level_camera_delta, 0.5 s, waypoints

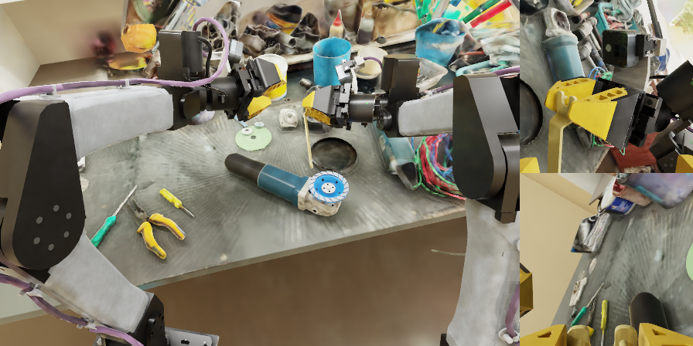R 80 409 542, -93 14 33, 29 84 46, 30. L 1 339 504, 86 29 43, 43 -86 -29, 62. Camera 588, -5 75 66, 100 7 0

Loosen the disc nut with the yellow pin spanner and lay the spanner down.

R558430544496520532470 L552502523505507468499
